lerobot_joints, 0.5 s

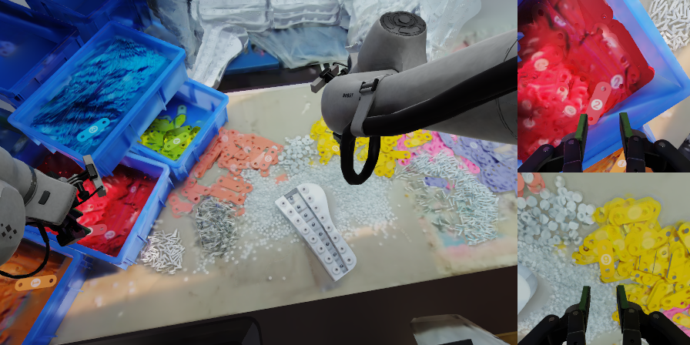R joints 11 16 -9 -128 4 146 -38, 557 -285 99, 4 0 -100, 63 -78 2, 35. L joints -21 -8 26 -154 2 149 71, 420 333 125, 5 -4 -100, -91 -41 -3, 40. Camera 154 -2 790, 44 -7 -90, -16 -99 0
{"right_j1.pos": 10.8, "right_j2.pos": 15.9, "right_j3.pos": -8.7, "right_j4.pos": -128.3, "right_j5.pos": 4.5, "right_j6.pos": 146.1, "right_j7.pos": -37.8, "right_grip.pos": 38, "left_j1.pos": -20.7, "left_j2.pos": -7.8, "left_j3.pos": 26.1, "left_j4.pos": -154.0, "left_j5.pos": 1.9, "left_j6.pos": 149.5, "left_j7.pos": 71.3, "left_grip.pos": 44}

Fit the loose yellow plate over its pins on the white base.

{"right_j1.pos": 9.8, "right_j2.pos": 23.8, "right_j3.pos": -7.3, "right_j4.pos": -123.1, "right_j5.pos": 5.8, "right_j6.pos": 146.9, "right_j7.pos": -42.7, "right_grip.pos": 39, "left_j1.pos": -22.4, "left_j2.pos": 0.8, "left_j3.pos": 26.0, "left_j4.pos": -151.0, "left_j5.pos": -1.9, "left_j6.pos": 152.5, "left_j7.pos": 80.3, "left_grip.pos": 44}
